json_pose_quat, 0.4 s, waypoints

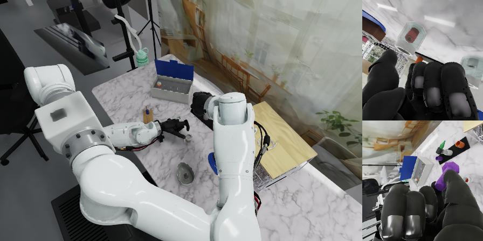R 444 -78 353, 45 8 -89, 24 -97 3, 14, tips 7 -129 191, 20 -145 183, 11 -119 114, 15 -111 103, 21 -115 96. L 416 17 71, 36 -75 -55, 89 45 -2, 37, tips -33 133 202, -25 169 202, -11 118 119, -7 114 105, 2 117 92. Camera 42 -428 964, 37 47 -80, 79 -61 0
{"right": {"position": [0.444, -0.078, 0.353], "rotation": [0.012, -0.965, -0.120, -0.234], "gripper": 0.014, "thumb": [0.007, -0.129, 0.191], "index": [0.020, -0.145, 0.183], "middle": [0.011, -0.119, 0.114], "ring": [0.015, -0.111, 0.103], "little": [0.021, -0.115, 0.096]}, "left": {"position": [0.416, 0.017, 0.071], "rotation": [0.397, 0.458, 0.753, -0.258], "gripper": 0.037, "thumb": [-0.033, 0.133, 0.202], "index": [-0.025, 0.169, 0.202], "middle": [-0.011, 0.118, 0.119], "ring": [-0.007, 0.114, 0.105], "little": [0.002, 0.117, 0.092]}}

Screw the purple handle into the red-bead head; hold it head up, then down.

{"right": {"position": [0.442, -0.096, 0.361], "rotation": [-0.018, -0.920, -0.241, -0.308], "gripper": 0.000, "index": [0.020, -0.145, 0.184]}, "left": {"gripper": 0.040}}
